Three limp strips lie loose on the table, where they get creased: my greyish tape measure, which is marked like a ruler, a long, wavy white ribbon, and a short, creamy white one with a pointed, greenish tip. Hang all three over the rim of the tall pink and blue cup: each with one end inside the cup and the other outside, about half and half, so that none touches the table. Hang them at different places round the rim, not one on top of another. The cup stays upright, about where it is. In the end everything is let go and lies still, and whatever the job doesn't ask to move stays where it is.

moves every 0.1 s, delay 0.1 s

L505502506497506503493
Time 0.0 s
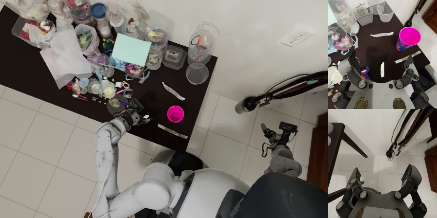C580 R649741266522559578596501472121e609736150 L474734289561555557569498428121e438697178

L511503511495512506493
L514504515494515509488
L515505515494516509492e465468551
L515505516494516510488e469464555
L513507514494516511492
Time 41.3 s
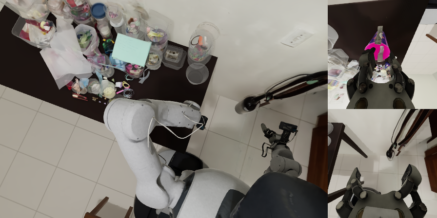C580 R649741266522559578596501472121e609736150 L518740276495600506467504406035e473615261

L470499504504481504500e478503494
L472499503503481504500
L471499504502482504500
L471499504502482504500
L470499505503481504500
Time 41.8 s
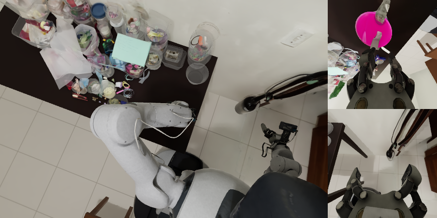C580 R649741266522559578596501472121e609736150 L501740278485599509503509400035e464616258

L470501504502482504500
L470503504501482504500
L468508506501481503500
L467512507501480501500e479513498
L470520505500482499500e476519499
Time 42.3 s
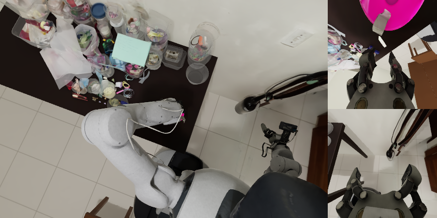C580 R649741266522559578596501472121e609736150 L487743280479598505531512406035e458618256

L474525504500485496500
L477526503500488496500
L478528503499489496500
L479531503500490495500
L478532502500490494500
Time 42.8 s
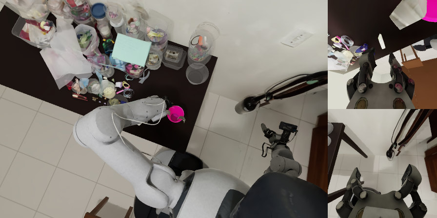C580 R649741266522559578596501472121e609736150 L477756283487599502551508415035e449628256

L485521500500493496500
L487521501500493497500
L489525502500492496500
L487526502500492496500e485524497
L490521502500494496500e487521496
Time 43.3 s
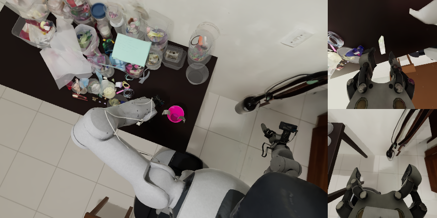C580 R649741266522559578596501472121e609736150 L470768283494600501563504422035e443637256

L493514501500495497500
L496511501500496499500
L498511501500497499500
L499510501500497499500
L498509501500497499500
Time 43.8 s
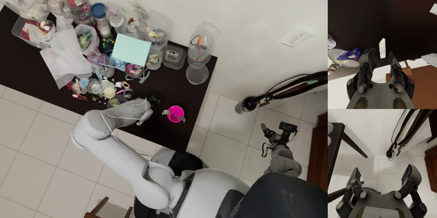C580 R649741266522559578596501472121e609736150 L469775283498600500568501426035e439643255

L499507501
L498506501500498500500
L498506501500497499500
L498506501
L499505501
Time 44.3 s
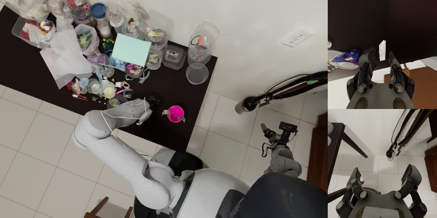C580 R649741266522559578596501472121e609736150 L469778283500600500570500429035e439646255

L499503501
hold
hold
hold
L499506501
L499511501
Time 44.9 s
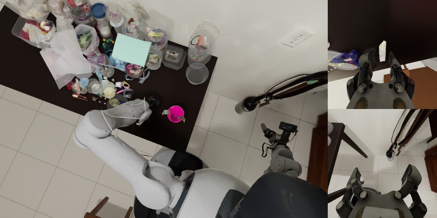C580 R649741266522559578596501472121e609736150 L469779284500600500570500429035e439648256

L499512500
L498510500500499501500
L499508500
L499507500
L499506500
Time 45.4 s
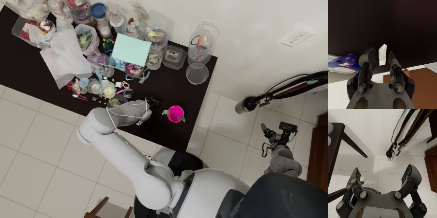C580 R649741266522559578596501472121e609736150 L468784284500600500571500430035e441650259

L499506500
L500506501
L500505501
L499503501
hold
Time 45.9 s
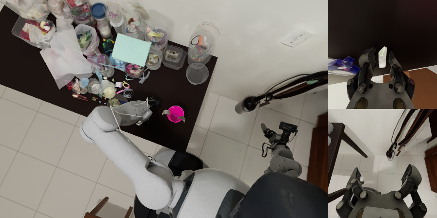C580 R649741266522559578596501472121e609736150 L468786284499600500571500430035e442652260

hold
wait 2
L499500501
L499500501500500500465
L499500501500500500465
L500500500500500500476
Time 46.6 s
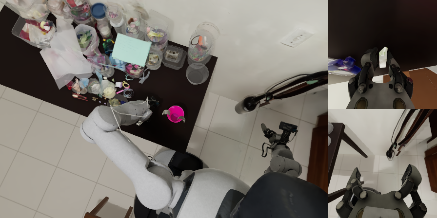C580 R649741266522559578596501472121e609736150 L468786284499600500571501430020e442652260

L500500500500500500481
L500500500500500500481
L500500500500500500481
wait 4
L500489500
L500477500
L504463500500498499490
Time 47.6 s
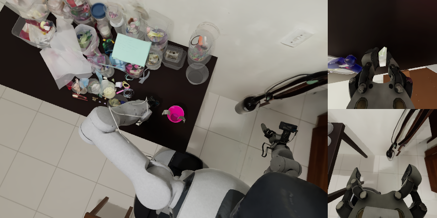C580 R649741266522559578596501472121e609736150 L467782284498600500571501430020e441648258

L506455501500497498490
L515449504501497498490
L521446506501496499490e503464486
L525445507501497500490e506466488
L527447506501498500490
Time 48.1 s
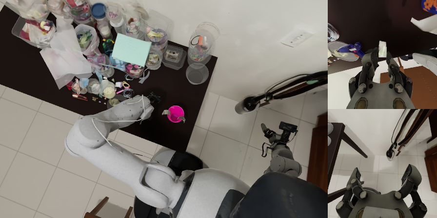C580 R649741266522559578596501472121e609736150 L474758284500600499576499435020e438635249

L528448506501498500490
L528448506501498500490
L534453507502498500490
L541458507502498500490
L542473506501499499490
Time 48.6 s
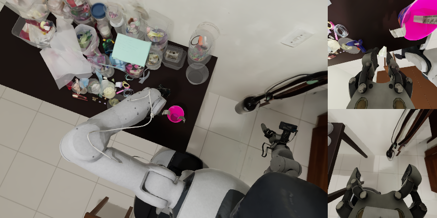C580 R649741266522559578596501472121e609736150 L490734287500600500580500439020e442624246

L539487505
L536494504499499500490
L522496502e511502514
L521499503e512503514
L526502503
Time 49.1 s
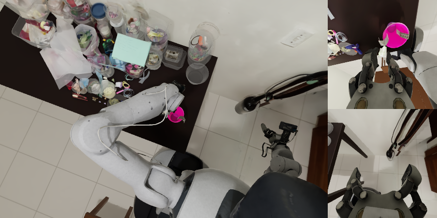C580 R649741266522559578596501472121e609736150 L505730289500600499581500441020e450623253

L528501504500500500490
L521502502
L515501502
L512501501500499500490
L511500502
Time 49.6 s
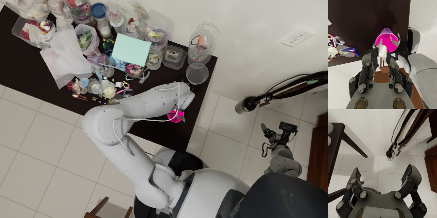C580 R649741266522559578596501472121e609736150 L515730290500600499581499441020e457622259

L510500501
L508500501
L507501501
L506501501
L506500501
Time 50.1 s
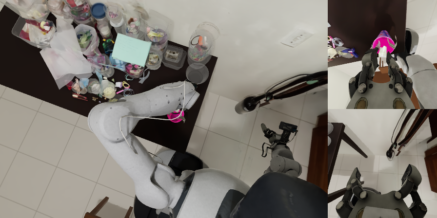C580 R649741266522559578596501472121e609736150 L519731291500600499581499442020e461622261

L506500501
L505500501
L502500501
hold
hold
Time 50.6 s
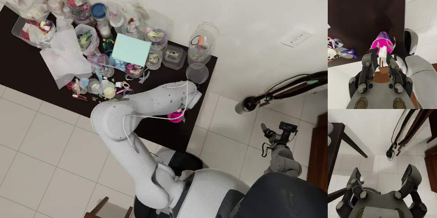C580 R649741266522559578596501472121e609736150 L521731291500600500581499442020e462622262

hold
hold
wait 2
L503511504
L506522509
L506526509
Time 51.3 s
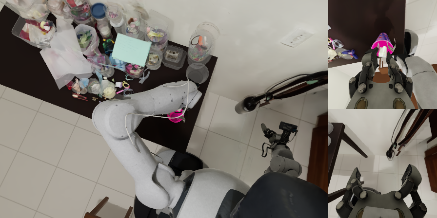C580 R649741266522559578596501472121e609736150 L522735293500600500581500442020e464624264

L505523507
L504519506
L503514504
L503511503
L503510503
